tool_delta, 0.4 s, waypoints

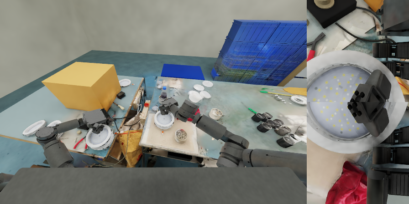R 118 643 516, 10 97 -20, -32 -16 -93, 0, tips -62 -90 110, -60 -96 120, -32 -98 102, -6 -90 64. L -350 618 372, -14 98 -17, 35 21 91, 0, tips -58 104 100, -55 110 110, -26 118 110, -11 105 32. Base. Camera 699, 0 71 71, 100 0 0

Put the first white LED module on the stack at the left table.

R496497517500500500500t500500500i500500500m500500500r500500500 L499503513500500500500t500500500r500500500 B500500500
